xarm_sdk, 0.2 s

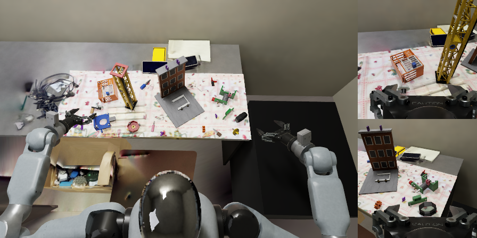R 417 -435 246, 75 34 -57, 40 -92 -2, 101. L 537 439 199, 74 -31 -59, -33 -94 8, 101. Camera -1 -19 1221, 43 -1 -90, -2 -100 0
right.set_servo_cartesian([417.1, -435.1, 246.4, -177.8, -55.2, 21.7])
right.set_gripper_position(850)
left.set_servo_cartesian([536.6, 439.3, 198.6, 172.7, -53.2, -13.4])
left.set_gripper_position(850)

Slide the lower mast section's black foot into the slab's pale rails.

left.set_servo_cartesian([542.1, 433.9, 176.6, 169.2, -52.9, -8.6])
